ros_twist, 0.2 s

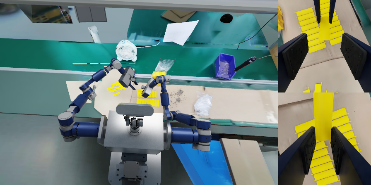R 432 -39 114, 12 32 -94, 94 -35 0, 20. L 459 37 172, -18 -50 -85, -94 33 0, 46. Camera -171 -26 1278, 46 2 -89, 6 -100 1

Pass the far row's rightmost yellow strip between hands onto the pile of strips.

right_twist: {linear: {x: 0.000, y: 0.000, z: 0.000}, angular: {x: 0.00, y: 0.00, z: 0.00}}
right_gripper: {position: 0.013}
left_twist: {linear: {x: -0.006, y: -0.021, z: -0.032}, angular: {x: 0.00, y: 0.00, z: 0.00}}
left_gripper: {position: 0.036}
